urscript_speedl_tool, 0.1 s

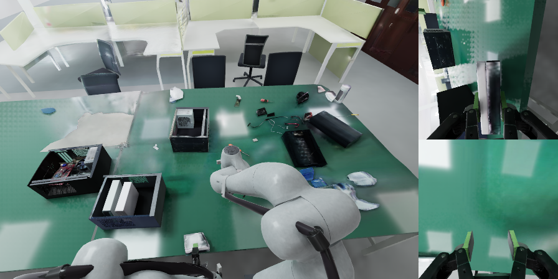R 84 960 518, 0 100 0, 97 0 23, 60. L -87 1028 230, -7 50 86, 5 87 -50, 32. Camera 1095, -2 73 69, 100 2 0

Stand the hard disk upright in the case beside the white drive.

speedl(in_tool([0.000, 0.000, 0.000, 0.00, 0.00, 0.00]), a=5) # right
rq_move(82) # right
speedl(in_tool([0.004, -0.004, -0.001, -0.03, -0.01, -0.02]), a=5) # left
rq_move(255) # left
